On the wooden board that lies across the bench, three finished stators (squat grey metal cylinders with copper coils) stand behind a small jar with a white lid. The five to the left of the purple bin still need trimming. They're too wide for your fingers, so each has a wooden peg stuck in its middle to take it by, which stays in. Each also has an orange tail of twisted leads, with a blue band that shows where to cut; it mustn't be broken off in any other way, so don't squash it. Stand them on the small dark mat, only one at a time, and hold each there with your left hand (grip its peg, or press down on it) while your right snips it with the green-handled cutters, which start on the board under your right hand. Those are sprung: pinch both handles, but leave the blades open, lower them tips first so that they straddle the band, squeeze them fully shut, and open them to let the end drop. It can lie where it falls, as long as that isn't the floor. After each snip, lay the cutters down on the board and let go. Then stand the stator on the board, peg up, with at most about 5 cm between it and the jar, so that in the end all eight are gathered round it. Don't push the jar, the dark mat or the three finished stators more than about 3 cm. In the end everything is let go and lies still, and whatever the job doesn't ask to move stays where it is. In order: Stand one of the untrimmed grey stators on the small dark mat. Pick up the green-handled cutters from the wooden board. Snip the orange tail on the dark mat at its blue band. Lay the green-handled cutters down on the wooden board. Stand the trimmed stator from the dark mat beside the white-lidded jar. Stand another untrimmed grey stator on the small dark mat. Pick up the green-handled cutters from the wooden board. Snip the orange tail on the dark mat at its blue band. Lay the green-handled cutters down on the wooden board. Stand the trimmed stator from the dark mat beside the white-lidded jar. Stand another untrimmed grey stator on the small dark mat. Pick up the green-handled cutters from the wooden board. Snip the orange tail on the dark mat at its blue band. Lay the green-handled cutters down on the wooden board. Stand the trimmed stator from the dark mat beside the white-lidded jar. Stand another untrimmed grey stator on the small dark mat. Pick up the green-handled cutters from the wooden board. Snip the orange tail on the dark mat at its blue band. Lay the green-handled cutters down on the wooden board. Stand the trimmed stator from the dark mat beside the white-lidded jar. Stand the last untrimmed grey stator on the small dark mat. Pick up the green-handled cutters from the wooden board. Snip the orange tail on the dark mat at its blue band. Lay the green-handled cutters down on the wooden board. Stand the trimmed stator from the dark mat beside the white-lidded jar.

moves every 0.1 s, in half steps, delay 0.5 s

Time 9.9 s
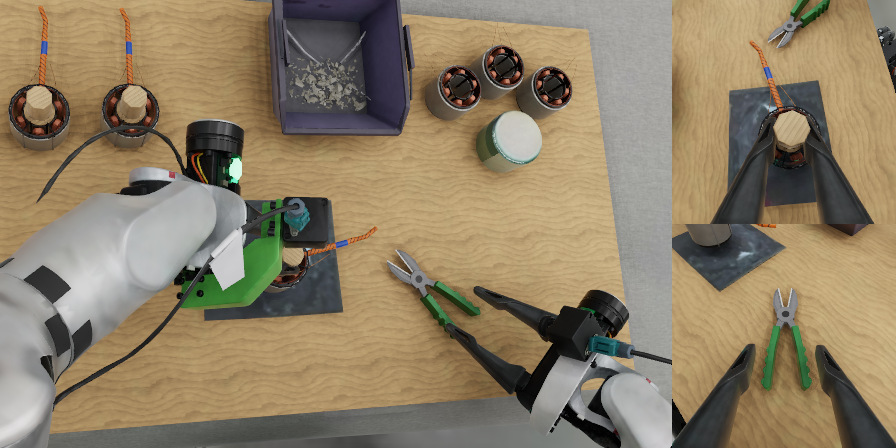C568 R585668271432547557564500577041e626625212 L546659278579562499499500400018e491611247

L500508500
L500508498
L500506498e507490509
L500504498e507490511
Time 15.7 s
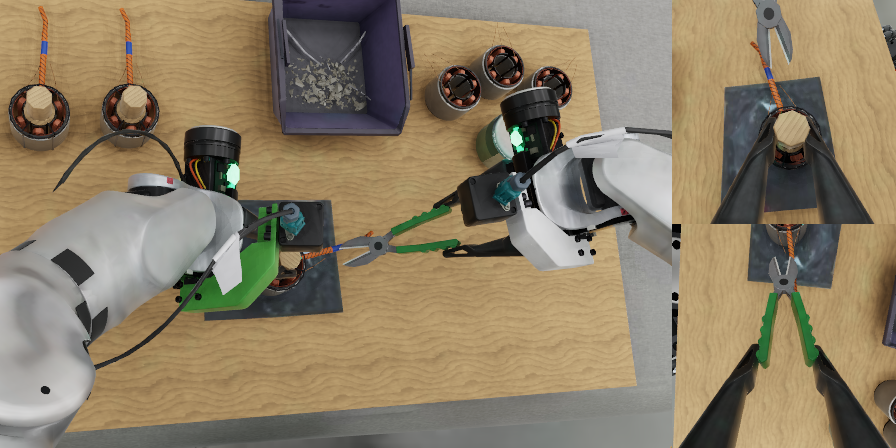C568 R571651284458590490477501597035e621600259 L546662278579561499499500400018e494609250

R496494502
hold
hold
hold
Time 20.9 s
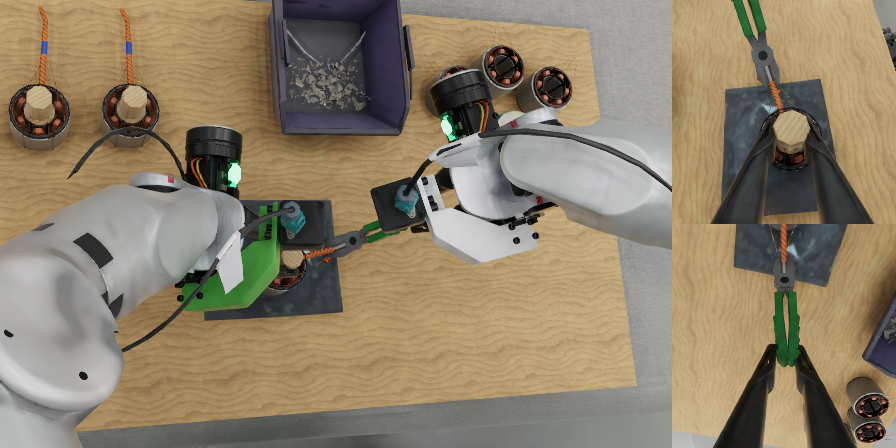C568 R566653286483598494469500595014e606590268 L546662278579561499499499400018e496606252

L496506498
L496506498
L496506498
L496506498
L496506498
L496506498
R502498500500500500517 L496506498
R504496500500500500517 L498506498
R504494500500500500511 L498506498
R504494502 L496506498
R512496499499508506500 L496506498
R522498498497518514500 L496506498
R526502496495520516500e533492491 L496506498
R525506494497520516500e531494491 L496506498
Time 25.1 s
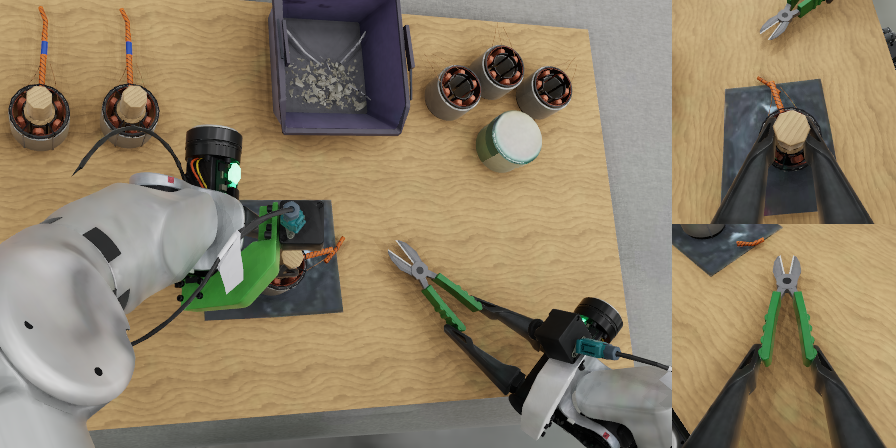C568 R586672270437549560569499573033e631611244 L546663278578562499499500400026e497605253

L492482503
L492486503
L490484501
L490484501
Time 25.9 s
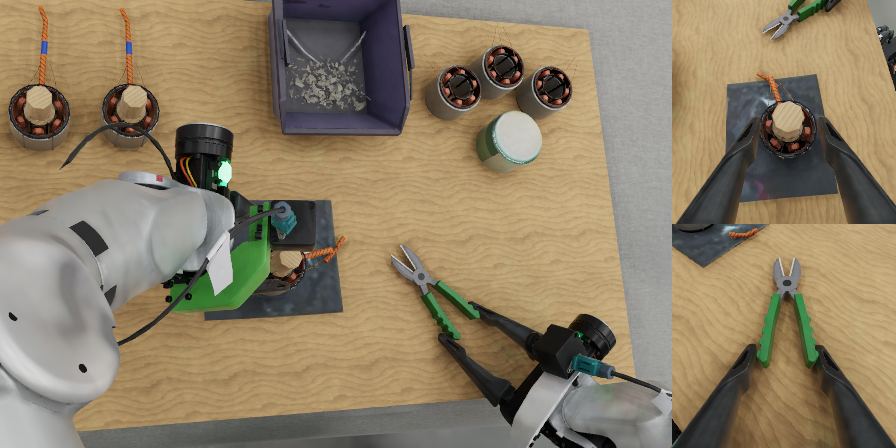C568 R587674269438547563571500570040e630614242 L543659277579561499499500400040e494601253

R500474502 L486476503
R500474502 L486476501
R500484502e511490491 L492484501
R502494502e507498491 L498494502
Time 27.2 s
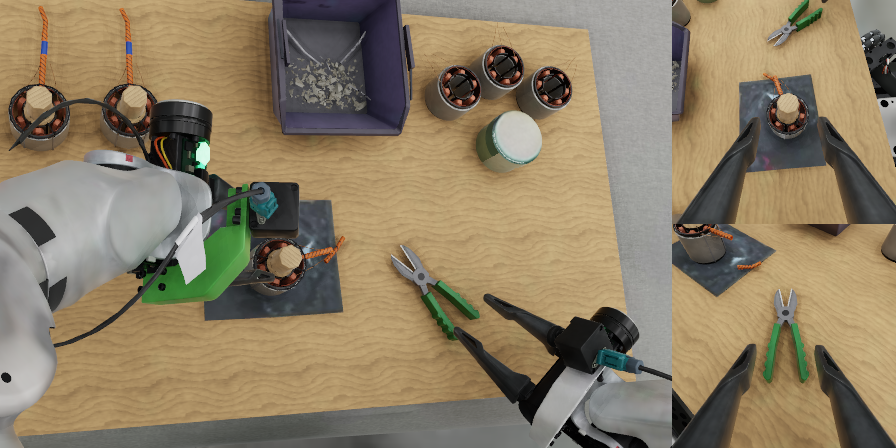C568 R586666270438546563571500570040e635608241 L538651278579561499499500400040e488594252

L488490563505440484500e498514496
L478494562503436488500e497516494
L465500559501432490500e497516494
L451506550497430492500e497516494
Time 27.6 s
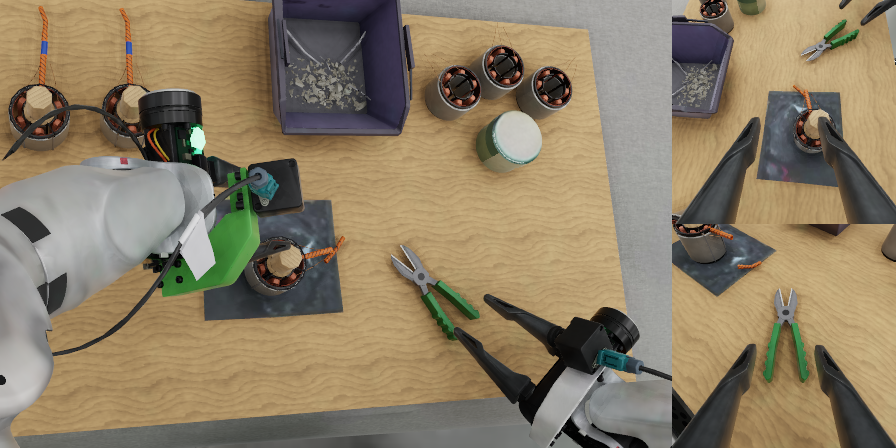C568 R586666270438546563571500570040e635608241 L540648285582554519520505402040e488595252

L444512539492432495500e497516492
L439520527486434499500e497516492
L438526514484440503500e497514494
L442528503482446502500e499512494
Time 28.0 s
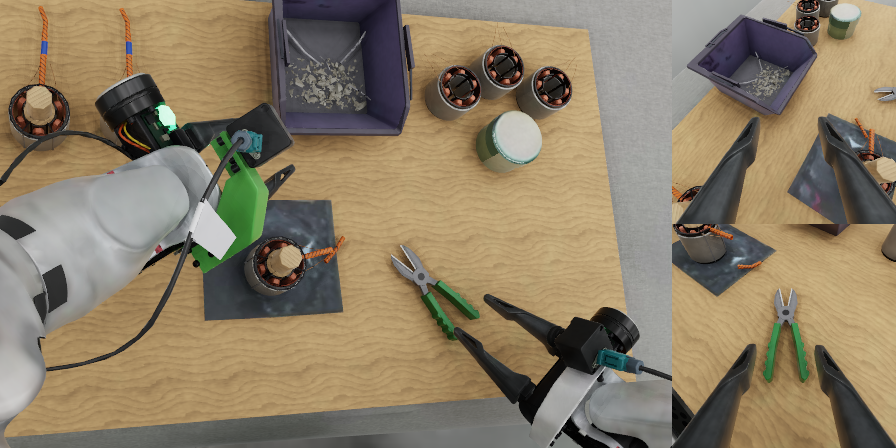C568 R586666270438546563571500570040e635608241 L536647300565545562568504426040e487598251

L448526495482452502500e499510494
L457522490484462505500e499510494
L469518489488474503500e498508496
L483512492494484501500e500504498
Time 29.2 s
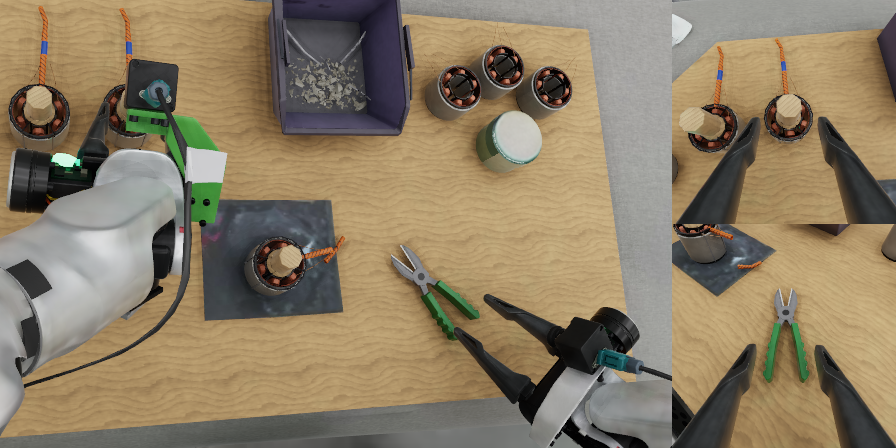C568 R586666270438546563571500570040e635608241 L512656305501562579600500499040e486603248

R427492528494486499500e469510533
R411486528494482497500e460510541
R403478525494480495500e454506544
R402470521497478494500e450500546
R404468513497476492500e448496543
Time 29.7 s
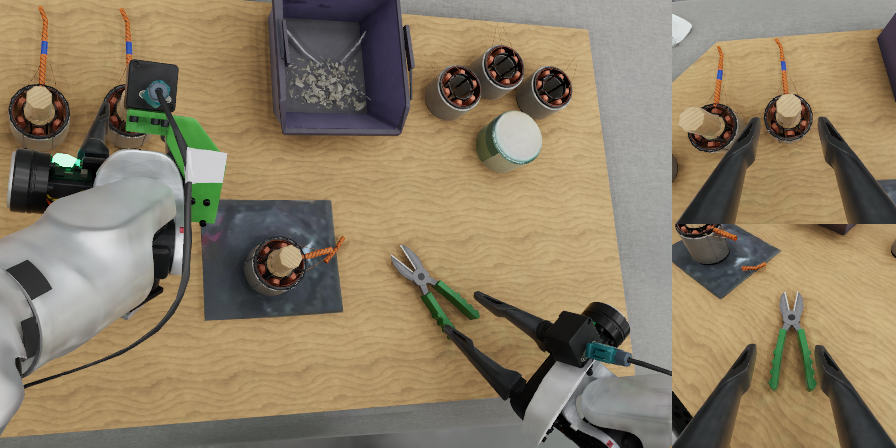C568 R583666271437549560569501572040e633609243 L512656305501562579600500499040e486603248

R415466506497476490500e450492540
R430468500499478490500e457488532
R446474497501484492500e466490525
R468484497500490496500e479494514
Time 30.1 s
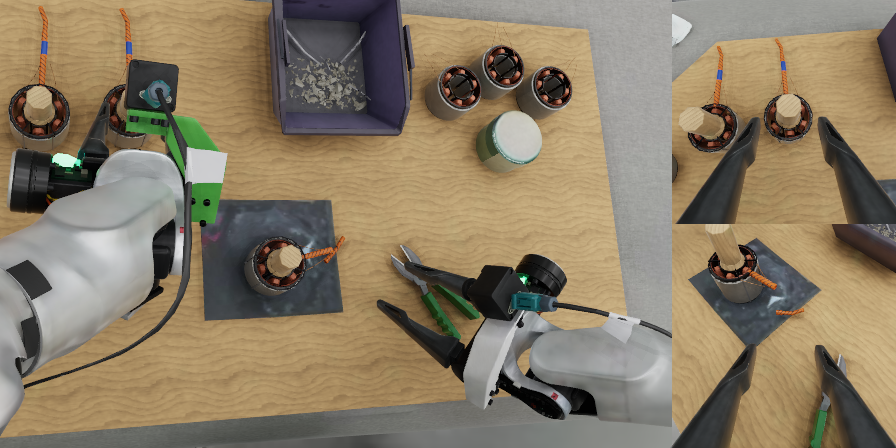C568 R564663276431554548559503581040e625610251 L512656305501562579600500499040e486603248

R488492501e491496505
R496498502
hold
hold
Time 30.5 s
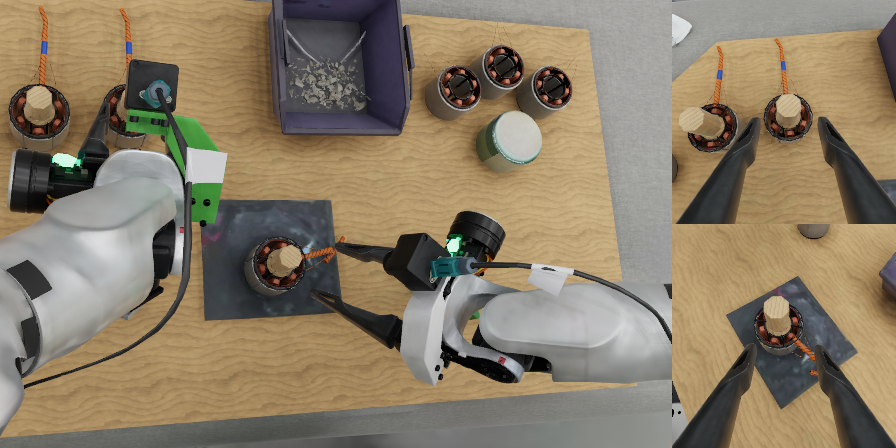C568 R548657276429561536546501589040e616609258 L512656305501562579600500499040e486603248

hold
R495508506 L499508506
R489516509 L499516512
R485520509 L501522514
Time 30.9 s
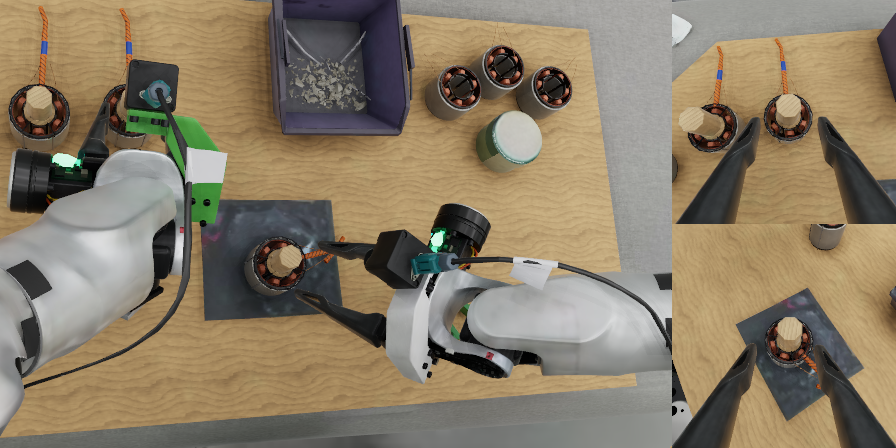C568 R546656276429562533543500590040e613608260 L512656305501562579600500499040e486604248

R485522509 L501522514
R492514503 L501514506
R492512503 L499514506
R489514505 L499516510
R492510501 L499512506
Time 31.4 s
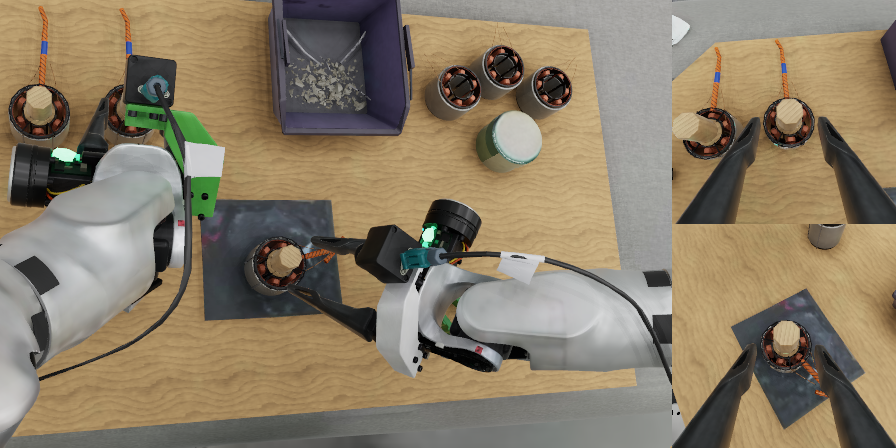C568 R544658278429562534543500590040e612609260 L512658307500561579600500499040e488605249

R494506501 L500508502
R494508501 L500510502
R496506500500500500492 L502506502500500500492
R498502500500500500492 L500502500500500500492
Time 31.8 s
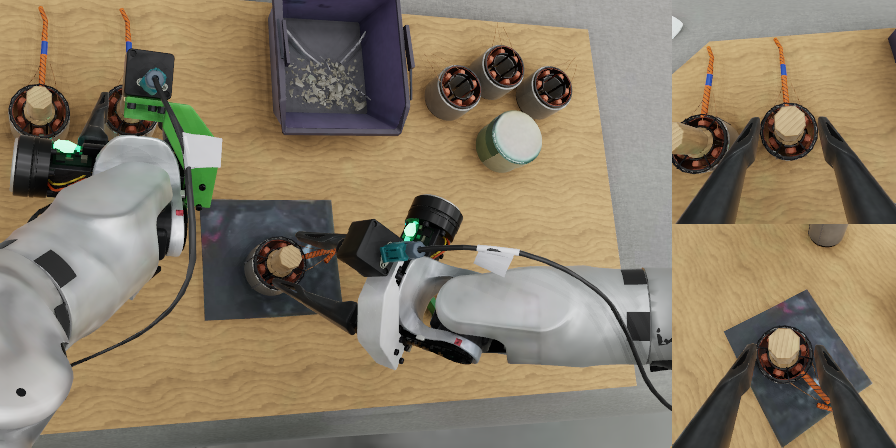C568 R542662279429562534543500590040e608612260 L512661309500561579600500499040e491607250

R500500500500500500484 L500502500500500500484
R500500500500500500484 L500502500500500500484
R500500500500500500484 L500500500500502500484
R500500500500500500487 L500500500500502500487
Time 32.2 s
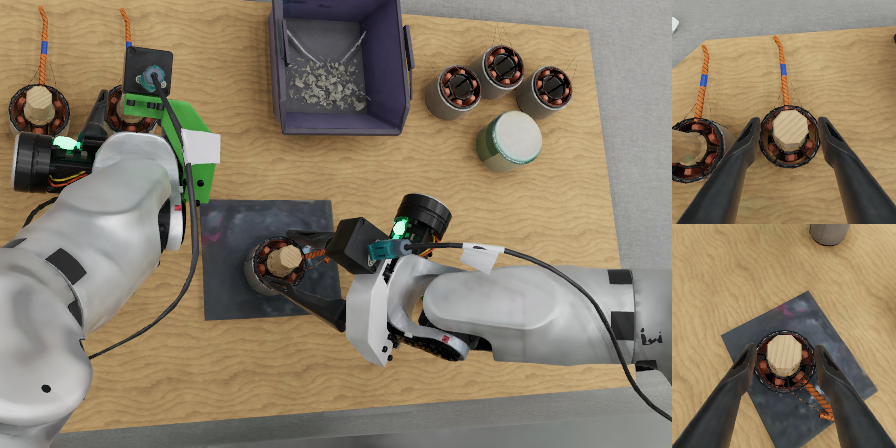C568 R541663279429562534543500590037e607613260 L512663310500561579600500499037e493608250

R500500500500500500488 L500500500500500500488
R500500500500500500493 L500500500500500500492
R500500500500500500493 L500500500500500500492
R504490500500500500493 L500492500500500500492
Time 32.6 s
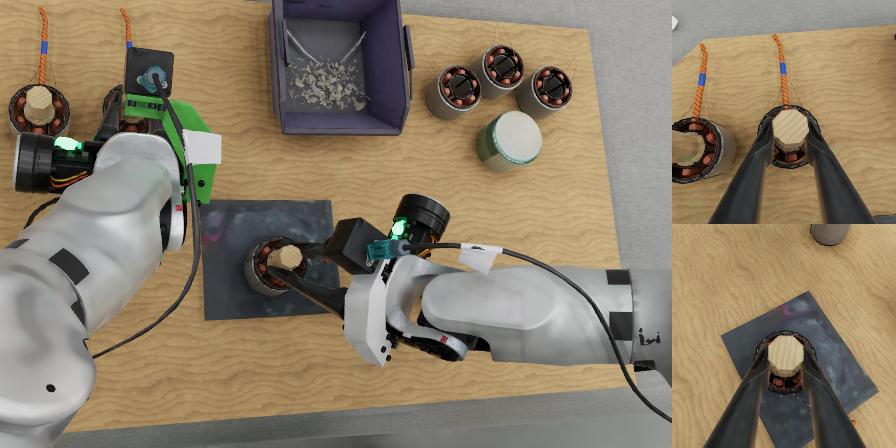C568 R541663279429562534543500590018e607613260 L512663310501561579600500499018e493608250

R506478501 L500484500
R508472503 L498480502e493476507
R508470503 L498480502e493476509
R508472503 L500476504
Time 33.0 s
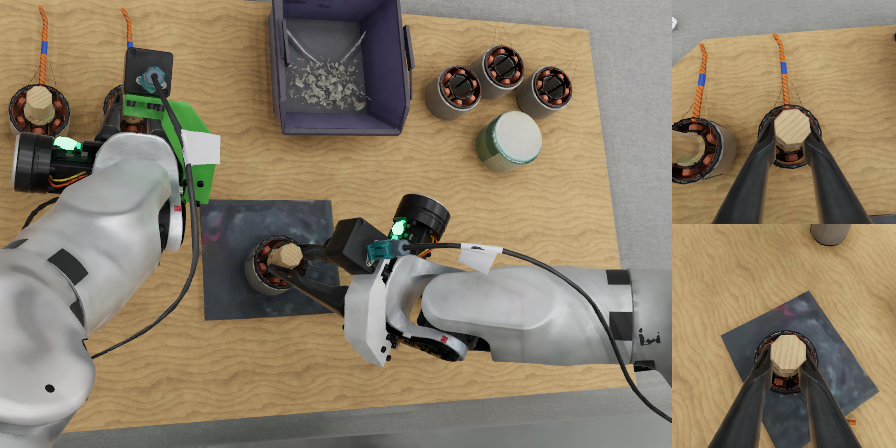C568 R541663279429562534543500590017e607612260 L512663310501561579600500499018e493608250

R508472505 L498478504
R504484504 L498486502
R502494502 L498494502
hold
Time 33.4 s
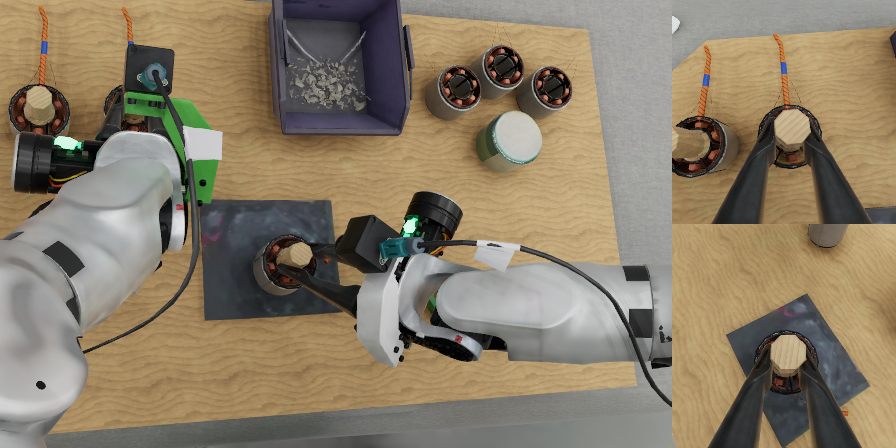C568 R542659279429562533542500591017e609610260 L512660309501562578600500499018e492606251

L500496502
hold
hold
hold
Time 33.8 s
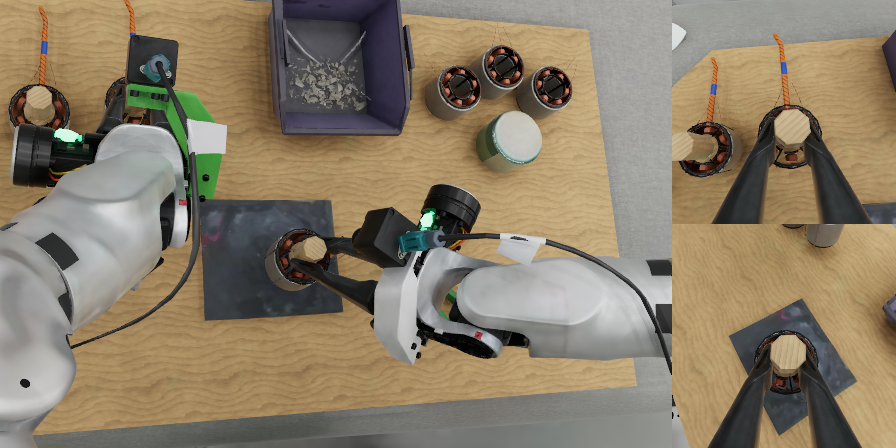C568 R543655279429562533543500590017e611608261 L512657309501562579600500499018e491603251

hold
hold
hold
hold
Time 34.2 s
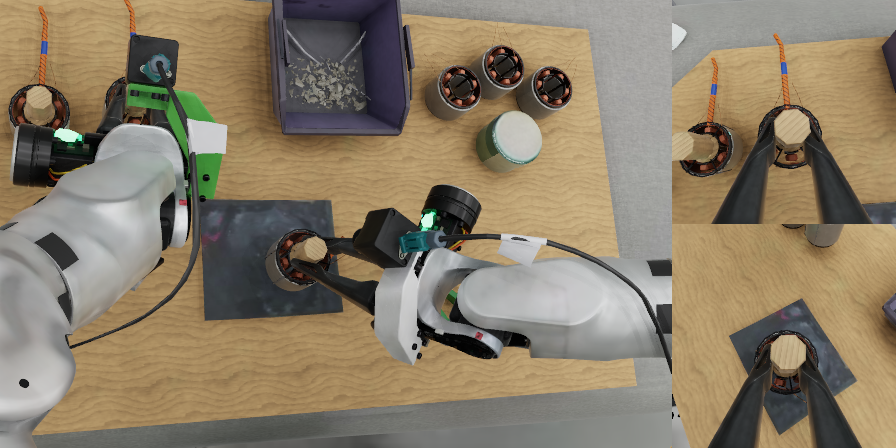C568 R543655279429562533543500590017e612608261 L512657310501562579600500499018e491603251

R498498502e500502500
R495494508502502504490e500504498
R493490511501502506490e500506496
R490484519501504508490e501508494
R492478525501506510490e503512492
R493474532503508510490e503514490
R498474540503510510490e503516488
R504472545503510512490e503518486
R512470549503514512490e505518486
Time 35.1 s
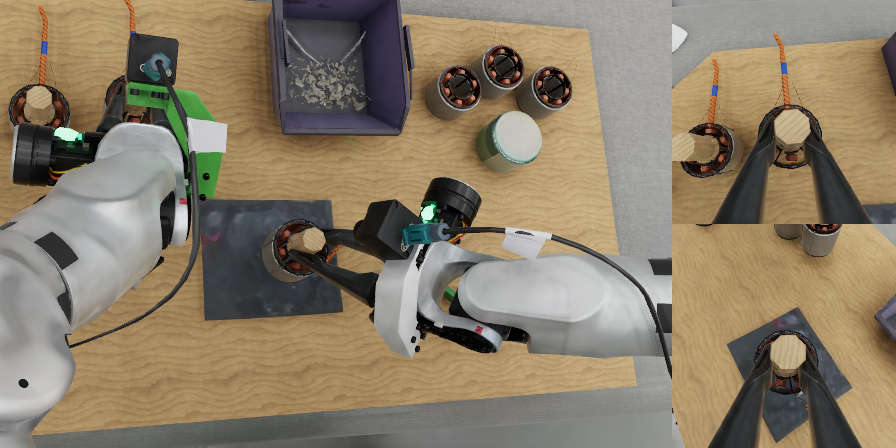C568 R542653282427559535544500590017e612609260 L512657310501562579600500499018e491603251

R523472556503518510490e505518484
R537476560503520508490e508520483
R549480561503522506490e510520481
R563484562502524504490e510518479
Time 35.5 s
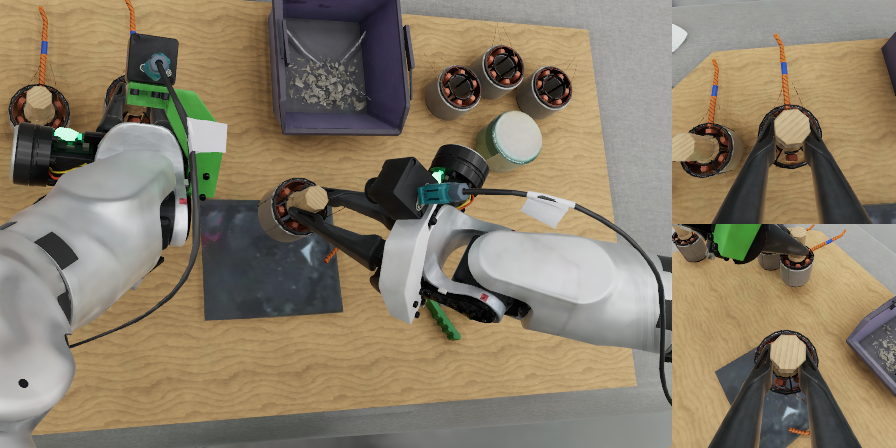C568 R541646290425551542550502587017e612612258 L512657310501562579600500499018e491603251

R575490559500526502490e510518477
R587498554500526500490e512518475
R596506547498528498490e512516475
R607512540494530495490e514516475
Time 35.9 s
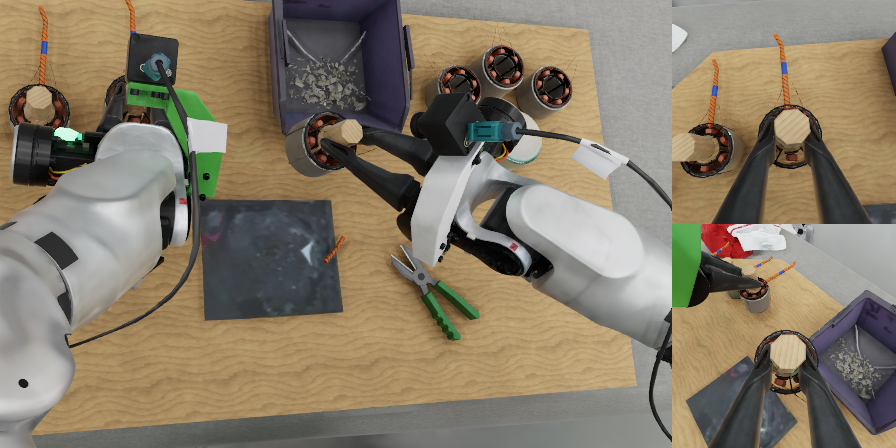C568 R548640303428544554561503579017e614616255 L512657310501561579600500499018e491603251

R612516530492530495490e512514473
R617522521492530495490e512514473
R616526510491528493490e512512473
R612528500489526493490e512510475
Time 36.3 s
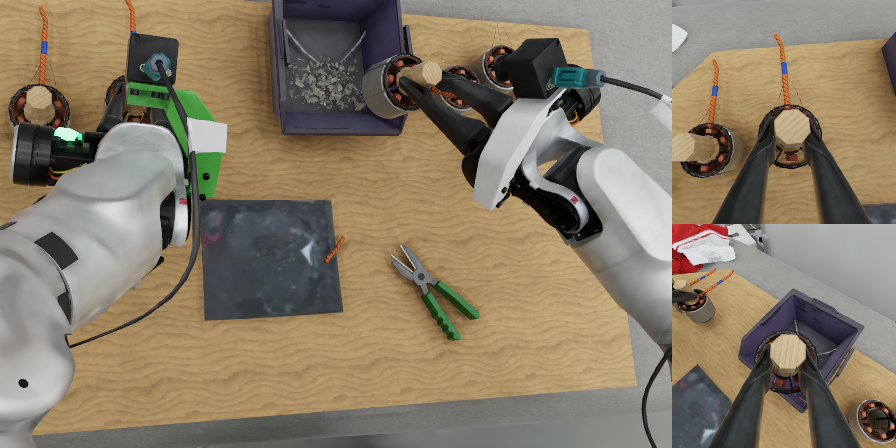C568 R563638313438543565573503568017e616619251 L512657310501561579600500499018e491603251

R605526491489526493490e512508477
R598526487489524493490e512506477
R586526484488520495490e510504481
R574522481488518495490e508504483
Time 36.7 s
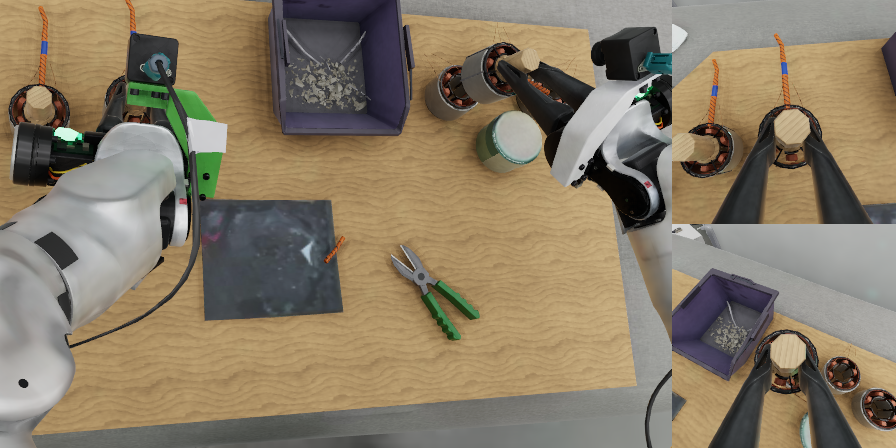C568 R590642320457550576588502548017e619622245 L512657310501561579600500499018e491603251

R560518481490514495490e505504484
R543514486494510497490e505502488
R523510490496506500490e503502492
R511506495e500502496
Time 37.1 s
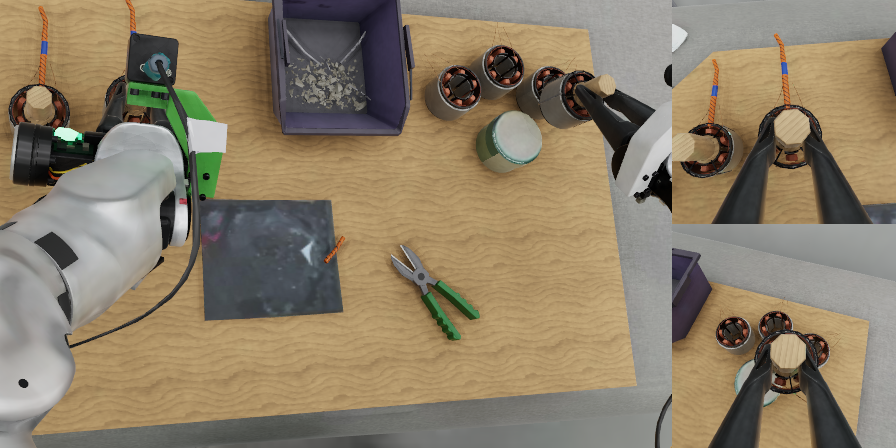C568 R608647318471556578594501534017e621623241 L512657310501561579600500499018e491603251

R502504498
R500502498
hold
hold
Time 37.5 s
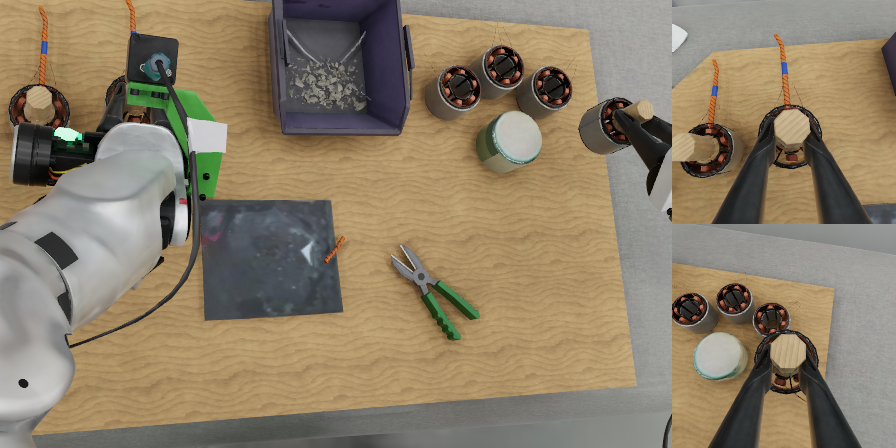C568 R619649315480561577597500525017e622624238 L512657310501561579600500499018e491603251

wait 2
R500512498 L507496493500506500490
R500522500 L515490487500514500490
R500528500 L518488484500518500490
R498526500 L518486482498520500490
R498526500 L518488482498522500490
R498526500 L518488484500524500490
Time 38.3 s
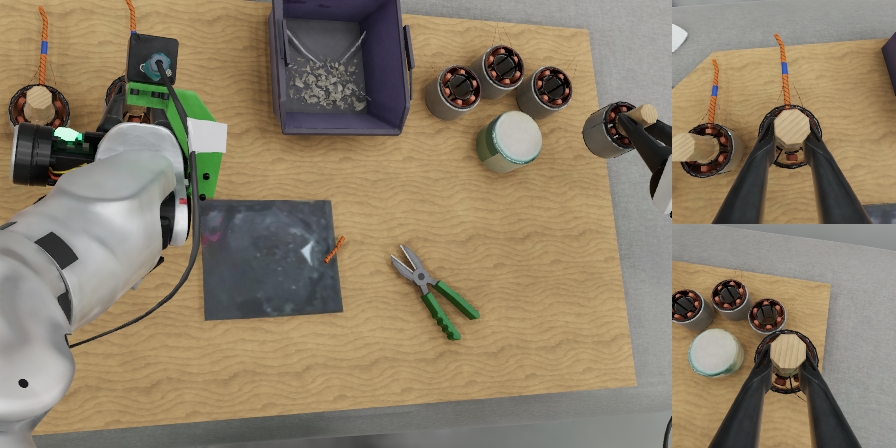C568 R620651315480561577597500525017e622624238 L513657309502561579600500497018e490602251

R500524502 L518488482500526502490
R500524502 L516488481500528502490
R498520502 L516488481498530500490
R498516500 L516488481498530502490
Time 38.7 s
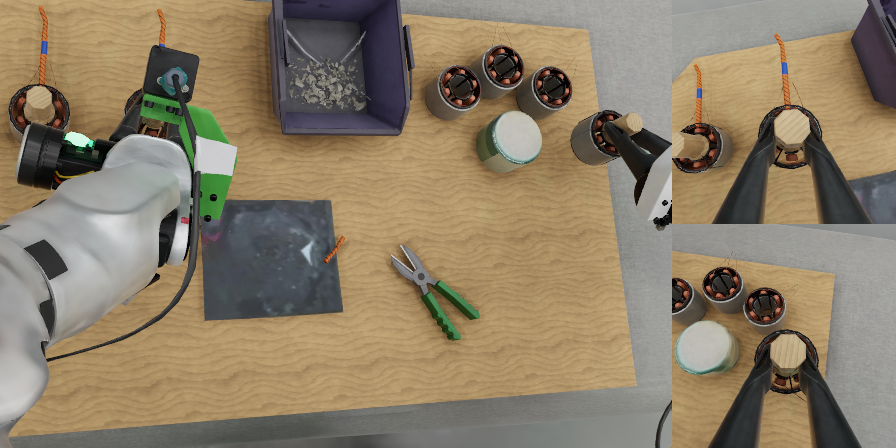C568 R620656314481562576597500525017e621624239 L517654306512561578599499485018e488600251

R498512502 L518488482500530502490
R498508502 L518490482500530500490
R498502502500498500525 L518492482500532500490
R500500500500498500525 L518492482498532502490
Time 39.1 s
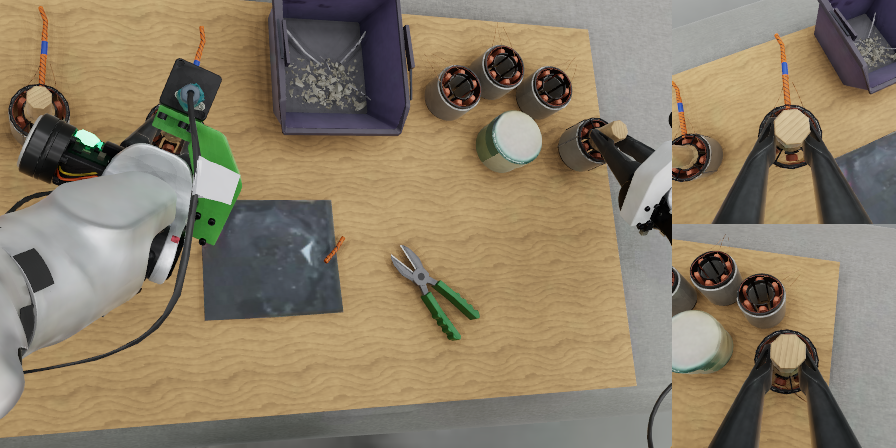C568 R620662314481562576597500525017e619625240 L521651302530561573593499462018e485595250

R500500500500500498517 L518496480498532502490
L518498478500534502490
R503496490 L520500480500534502490
R504490480 L520502480500532500490
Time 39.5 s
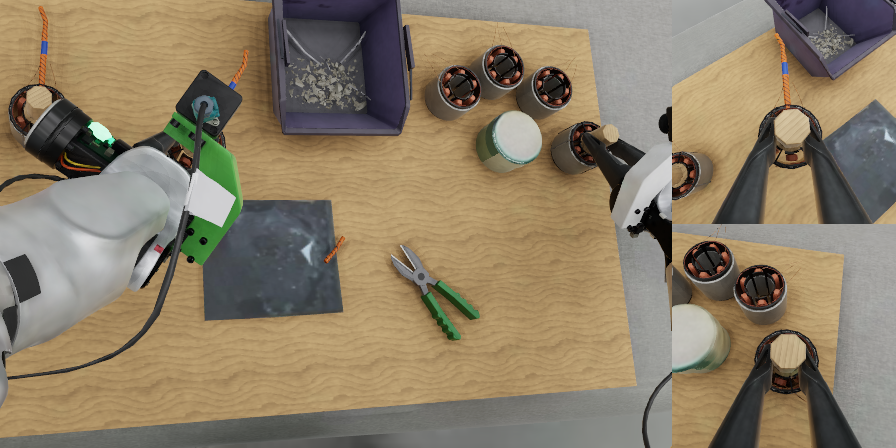C568 R620664314480562576597500525021e619625241 L525648299544561566583500444018e484592250

R504490474 L520506480500532500490
R500492474 L518508480500532502490
R496496474500498500500 L518510480500532502490e504516500
R492498475502496500500 L518512480500532500490e504520500
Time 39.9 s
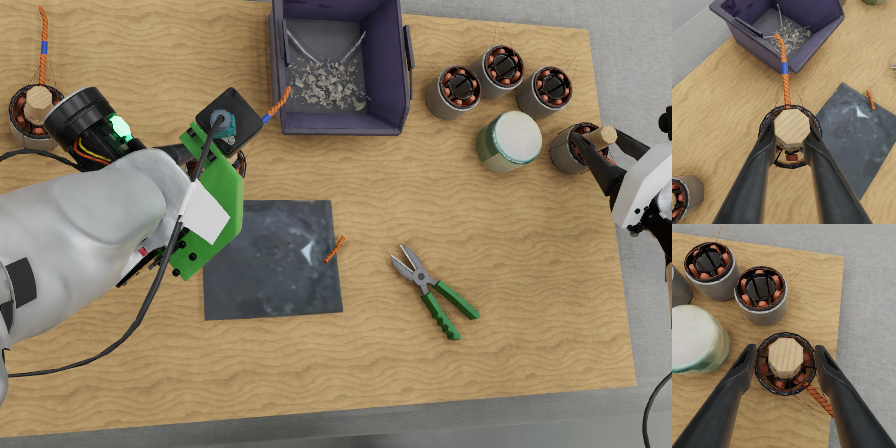C568 R620663314480562576597500525040e619625239 L530647294561562550564500423018e484590251

R488500475502496500500 L518516480498528500490
R486500477502494500500 L520514480498528500490
R484502476502494500500 L518516480498528500490
R484502478502494502500 L516518479498526502490
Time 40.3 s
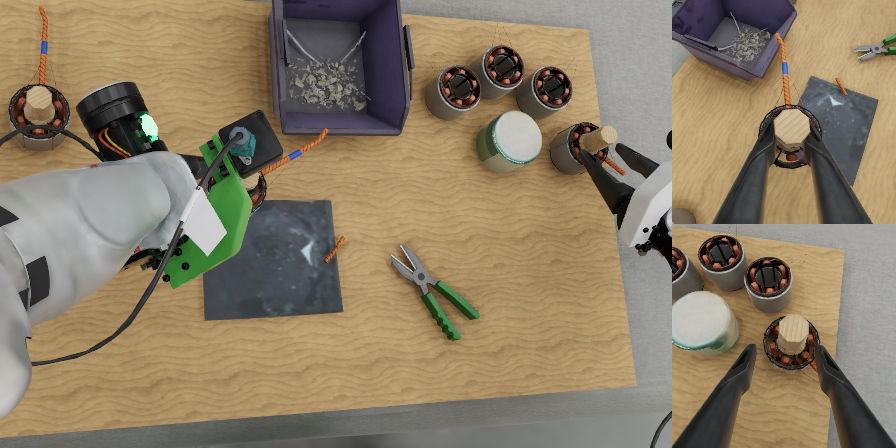C568 R620661309479561576597500526040e621626234 L534648289571561534543501410018e486591252

R484504478502492502500 L516518479500524502490
R482504480502492500500 L516518481500522500490
R480504480502492500500 L514518483498518500490
R480506480504490502500 L514518483498516502490
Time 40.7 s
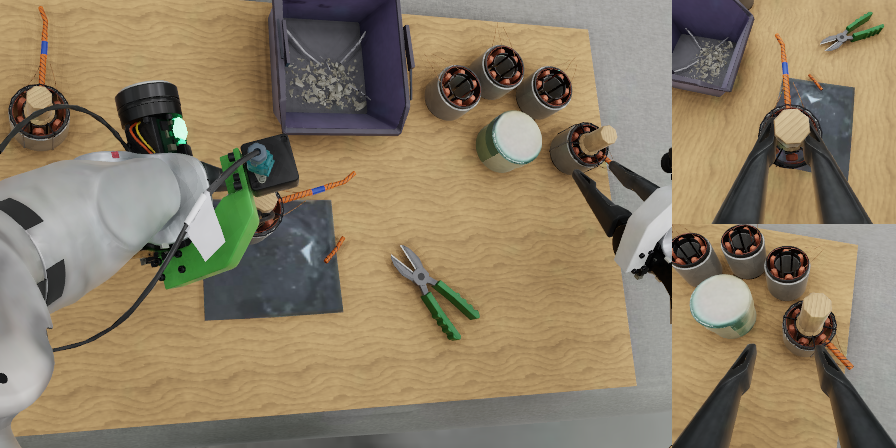C568 R617661304477560576595500530040e622627229 L538650286577561520526500403018e488593253

R480506478504490500500 L511516485498512502490
R480506478502490500500 L509514487498510500490
R480504480502490502500 L507514489498508500490
R482504480502490502500 L507514489
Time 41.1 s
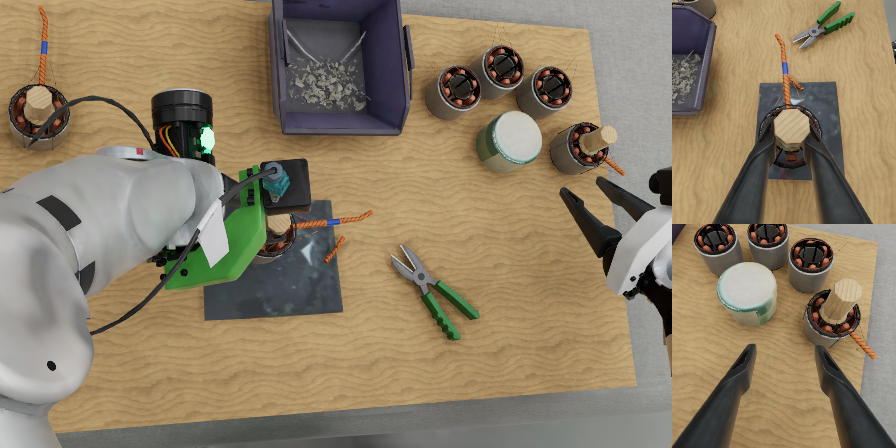C568 R613661300472559576594500535040e622628225 L541653283579561507509501400018e492596254

R480506480502490500500 L507514491
R480506480504490500500 L505514490
R480504478504490502500 L503512492
R480504478502488502500 L503512492
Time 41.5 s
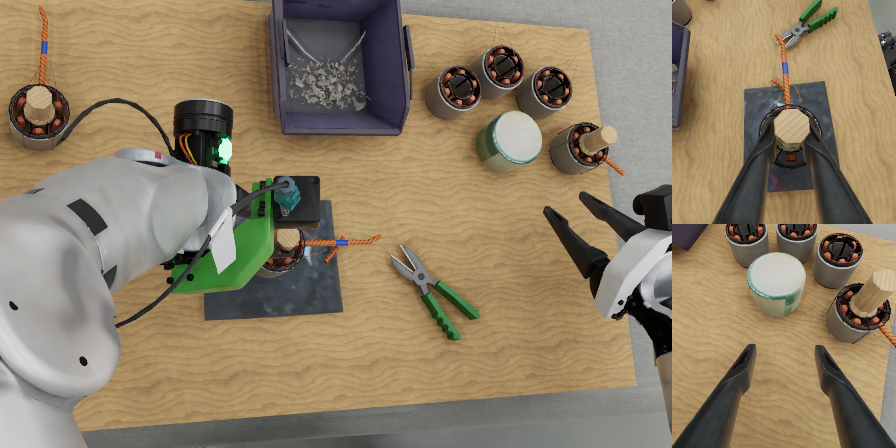C568 R609662296465557575590500543040e622628221 L544656280579561500500500400018e495598255

R480504480502488502500 L503512494
R482504480504490500500 L501512494
R480504480504490500500 L501510494e497512494
R480506478502490502500 L502510496
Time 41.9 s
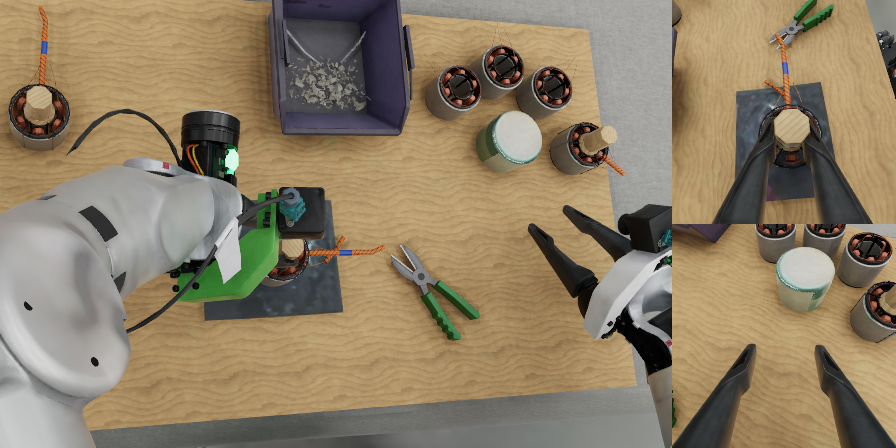C568 R605663292459554573587500549040e623628218 L545657279579561499499500400018e496599255

R480506478502490502500 L500508498
R480504480502490502500e511492495 L502508496
R480504480502490502500e512492495 L502508496
R482504480502490500500 L500508496
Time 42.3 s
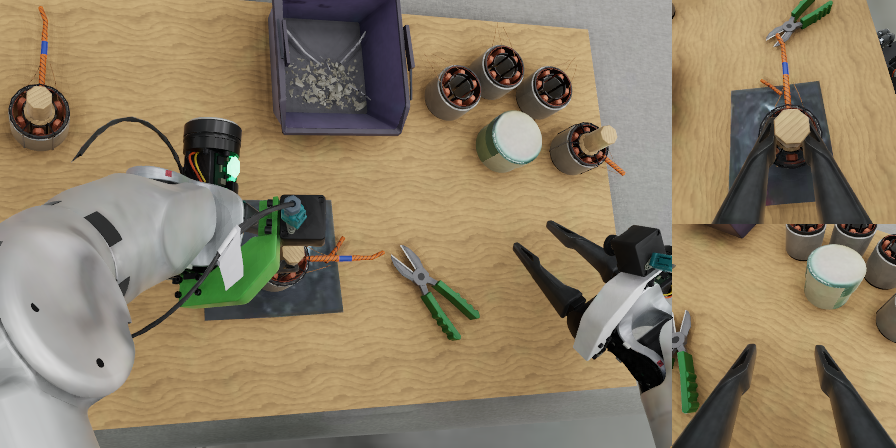C568 R601664288453552571583500555040e623628216 L545659278579561499499500400018e496601255

R482504480502492500500 L500508498
R484504480502492502500 L500510498
R484504482502492502500 L500510496
R485504485502494502500 L500508496
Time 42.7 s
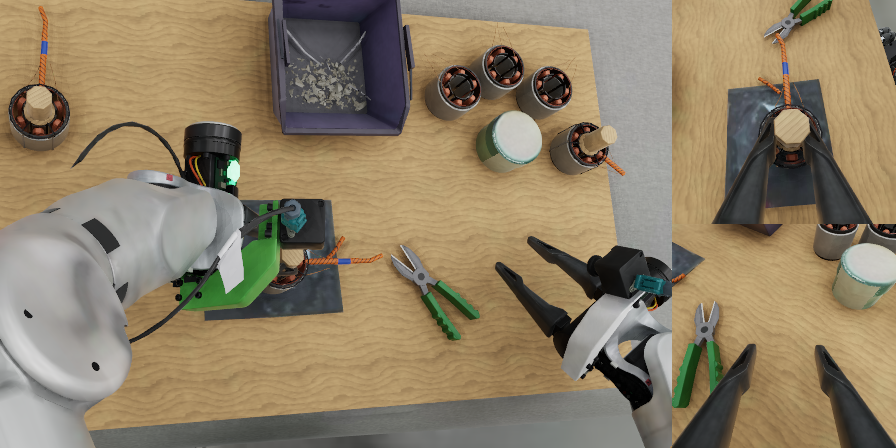C568 R596665283446550568578500562040e624627214 L546660278579561499499500400018e496602254

R485502487502496502500 L500508496
R487502487500496500500 L500510496
R489502489500496500500e508494499 L500508496
R489502489e508494501 L498506496
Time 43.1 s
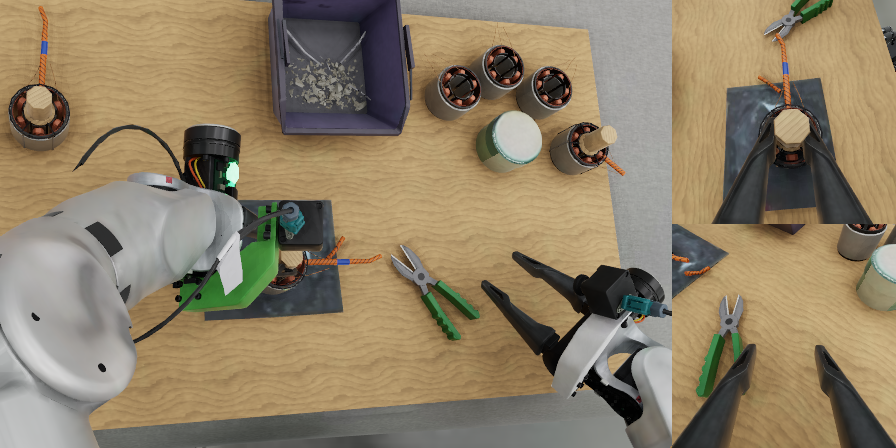C568 R593666280442549566575500566040e624627213 L546661278579561500499500400018e497603254

R491502491502496500500 L498506496
R493502491 L498506496
R495502491 L498506496
R493500491500498500500 L498504496
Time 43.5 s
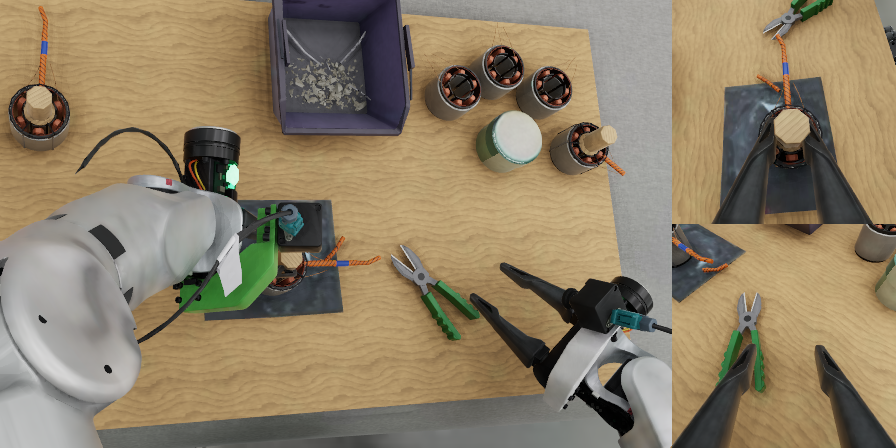C568 R591666277440548564573500569040e624627211 L546662278579561500499500400018e497604254

R493502493 L498504496
R493502493 L498504496
R495500493502498502500 L498504498
R494500495 L498504498
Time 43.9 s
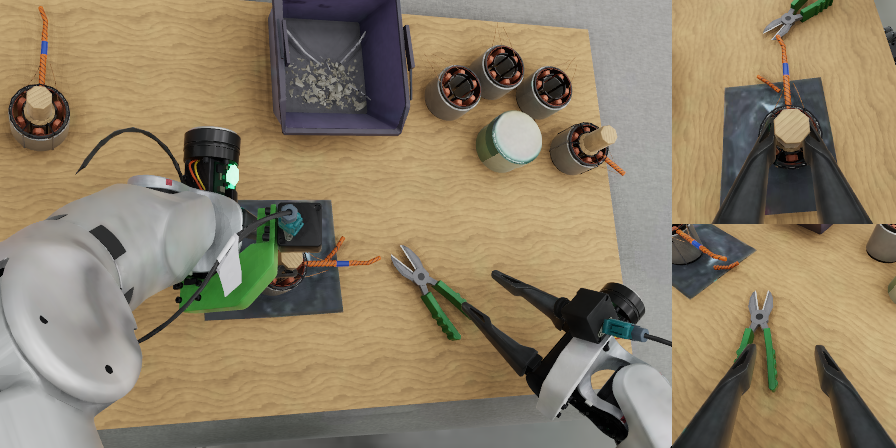C568 R589667275438548563571500570040e625626211 L546662278580561500499500400018e497604254

R496502496 L498504496
R496502496 L498504496
R494502495 L498504496
R494500495 L498504498
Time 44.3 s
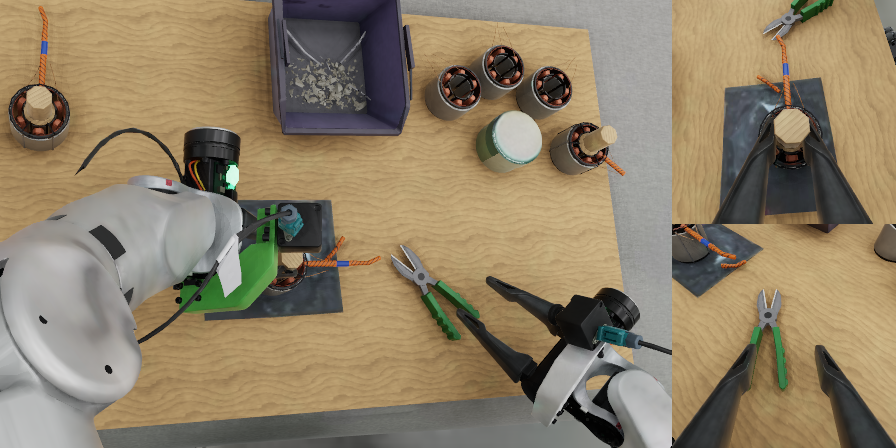C568 R588667274437546562570500571040e624626210 L546662278580561500499500400018e497604254

R495500493 L498504498
R495502493 L498504496
R494500495 L498504496
R496500496 L498504496
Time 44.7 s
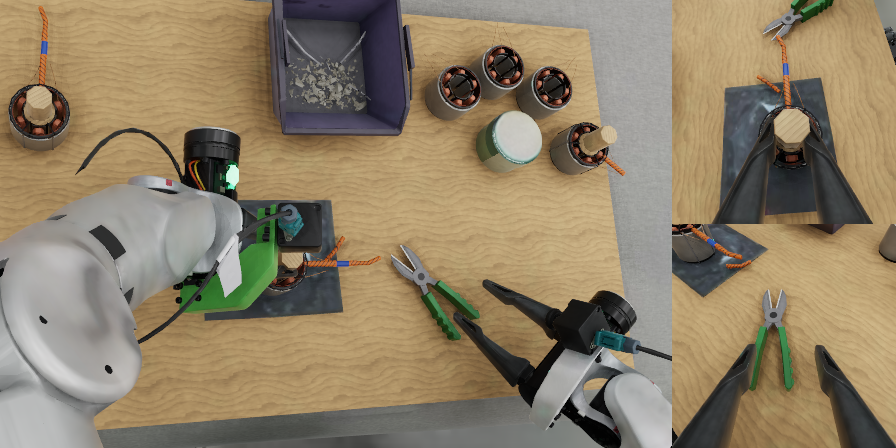C568 R587667273437547562570500571040e624626210 L546662278580561500500500400018e497604254

R496502496 L498504498
R494502495 L498504498
R496500498 L498504496
L498504496
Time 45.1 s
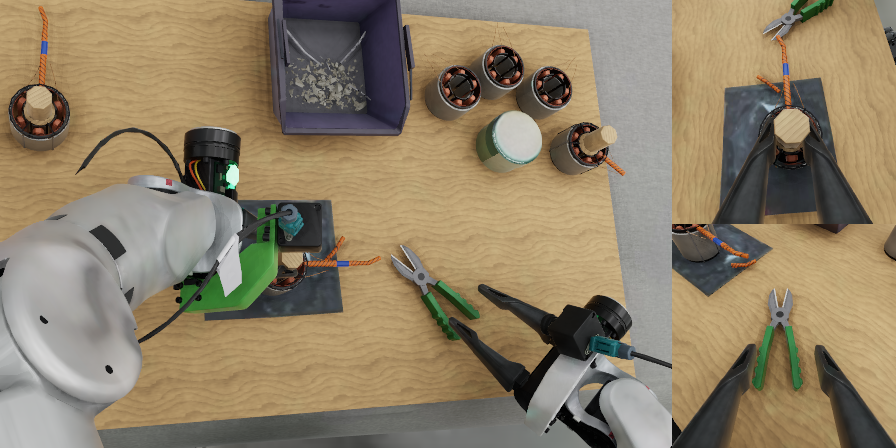C568 R586667272437547562570500571040e624626209 L546662278580561500500500400018e497604254

L498504496
L498504498
L498504498
L498504496
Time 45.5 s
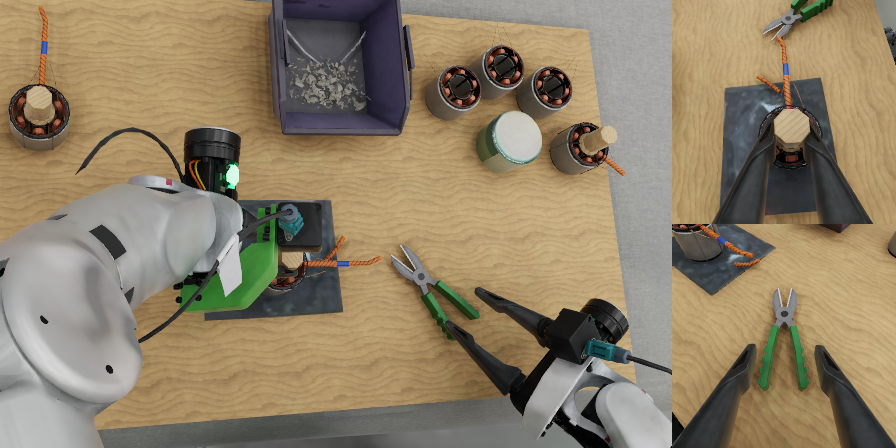C568 R585668272437547562570500571040e624626209 L546662278580561500499500400018e497604254

L498504496
L498504496
L498504498
L498504498
L498504496
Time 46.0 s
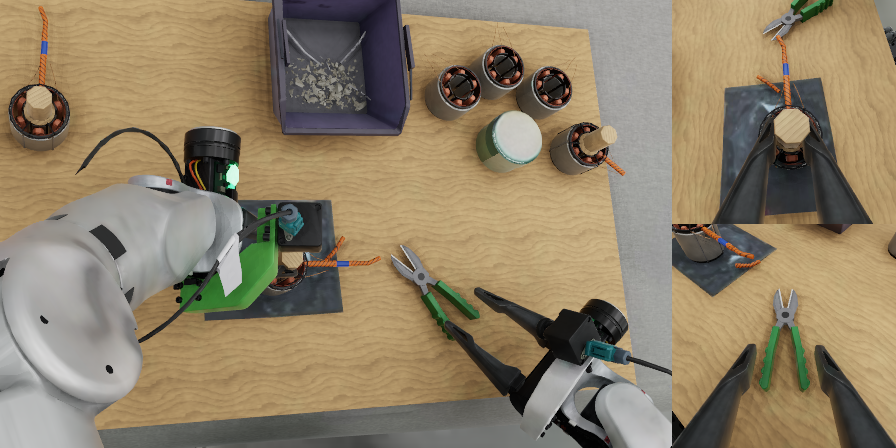C568 R585668272437546562570500571040e624626209 L546662278580561500499500400018e497604254

L498504496
L498504496
R502510498 L498504498
R504522496 L498504498
R504524496 L498504496
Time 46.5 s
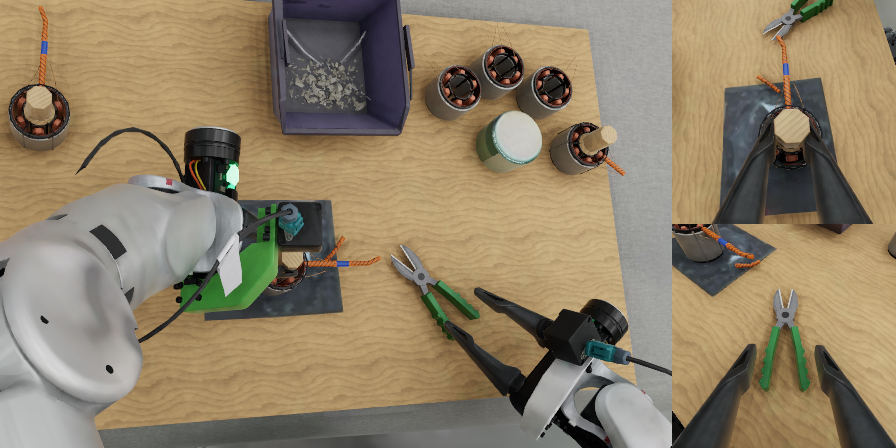C568 R585668272437546562570500571040e624627209 L546662278580561499499500400018e497604254

R504520496 L498504496
R504516496 L498504498
R502512498 L498504498
R502508498 L498504496
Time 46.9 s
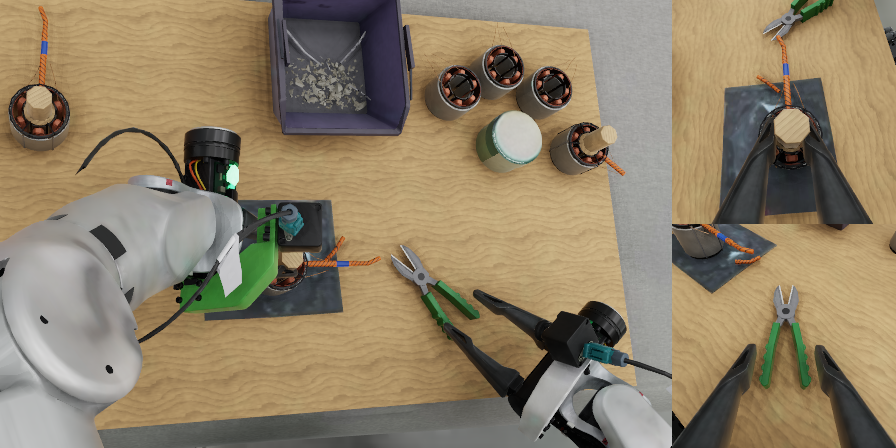C568 R586670271437547562570500571040e623627209 L546662278579561499499500400018e497604254

R502506500 L498504496
R500504500 L498504498
R500502500 L498504498
R500502500500500500495 L498504496
